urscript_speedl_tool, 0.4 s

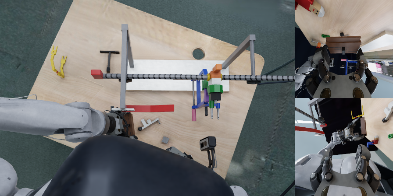R 63 925 -23, -79 -8 61, -24 95 -18, 76. L -60 1004 64, 54 84 1, -15 9 98, 85. Camera 1092, 0 99 16, 100 0 0

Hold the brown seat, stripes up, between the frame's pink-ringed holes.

speedl(in_tool([0.000, 0.000, 0.000, 0.00, 0.00, 0.00]), a=5) # right
rq_move(95) # right
speedl(in_tool([-0.183, -0.114, -0.060, 0.45, -1.36, 0.05]), a=5) # left
rq_move(161) # left
